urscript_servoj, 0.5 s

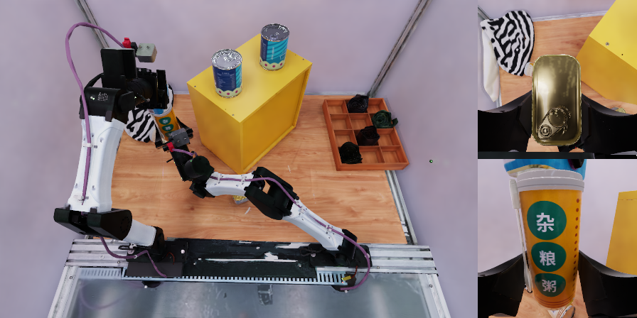R joints 67 149 113 74 33 -22, 357 267 267, 77 40 50, 46 -89 0, 66. L joints -7 83 108 -60 -1 0, 362 269 384, 82 -8 -57, -10 -99 0, 52. Camera -176 7 939, 51 3 -86, 2 -100 -2
servoj([1.1761, 2.6086, 1.9690, 1.2847, 0.5810, -0.3894]) # right
rq_move(66) # right
servoj([-0.1161, 1.4446, 1.8804, -1.0437, -0.0096, 0.0038]) # left
rq_move(106) # left

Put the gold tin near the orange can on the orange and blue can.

servoj([1.1756, 2.6083, 1.9588, 1.2968, 0.5713, -0.3870]) # right
rq_move(119) # right
servoj([-0.1112, 1.4489, 1.8516, -1.0677, 0.0056, 0.0061]) # left
rq_move(0) # left
